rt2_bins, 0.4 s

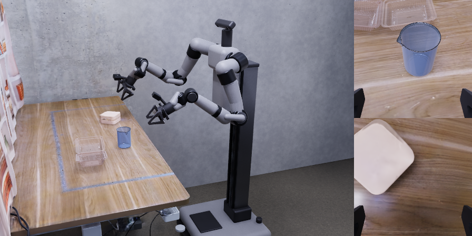R 581 -286 151, 56 -19 -81, 8 -96 28, 89. L 529 170 143, 87 -15 -47, -17 -99 0, 89. Base. Camera 989 1867 791, -32 -88 -34, -94 34 0

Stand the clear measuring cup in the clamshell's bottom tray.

0 128 128 128 128 128 128 2 128 128 128 128 128 128 3 144 124 128
